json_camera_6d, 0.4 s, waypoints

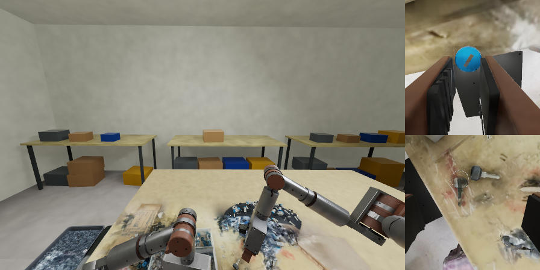R 169 420 513, -25 95 21, 45 -8 89, 72. L -50 521 448, -2 99 17, 98 5 -18, 17. Base. Camera 634, 1 -98 -21
{"right": {"position": [0.169, 0.420, 0.513], "rotation": [-0.856, -0.315, 0.409, 0.453, -0.078, 0.888], "gripper": 0.072}, "left": {"position": [-0.050, 0.521, 0.448], "rotation": [0.189, -0.160, 0.969, 0.982, 0.048, -0.183], "gripper": 0.017}, "base": [0.000, 0.000, 0.000]}

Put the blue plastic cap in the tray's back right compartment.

{"right": {"position": [0.169, 0.420, 0.513], "rotation": [-0.857, -0.315, 0.408, 0.452, -0.078, 0.888], "gripper": 0.072}, "left": {"position": [-0.049, 0.475, 0.447], "rotation": [0.188, -0.159, 0.969, 0.982, 0.050, -0.183], "gripper": 0.011}, "base": [0.000, 0.000, 0.000]}
